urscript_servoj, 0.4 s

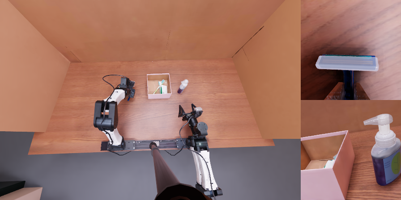R joints 4 2 2 -7 -7 12, 239 -215 168, 97 18 -13, 15 -97 -21, 91. L joints -6 113 65 -21 5 12, 421 192 15, 37 -13 -92, -32 -95 0, 8. Camera 36 39 894, 33 -1 -94, -3 -100 0
servoj([0.0618, 0.0326, 0.0300, -0.1262, -0.1280, 0.2019]) # right
rq_move(0) # right
servoj([-0.0994, 1.9642, 1.1432, -0.3579, 0.0845, 0.2083]) # left
rq_move(232) # left

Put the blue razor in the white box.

servoj([-0.1080, 1.9203, 1.2798, -0.4948, 0.0676, 0.1949]) # left
rq_move(250) # left
